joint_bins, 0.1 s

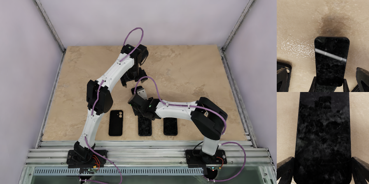R joints 59 105 64 -21 27 32, 277 17 52, 59 12 -80, 32 -94 9, 71. L joints -33 133 135 -92 0 -51, 370 65 128, -2 1 -100, 32 -95 -1, 87. Camera -157 28 950, 50 1 -87, 0 -100 -1

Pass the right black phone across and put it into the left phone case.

128 128 128 128 127 128 86 128 128 128 128 128 128 255
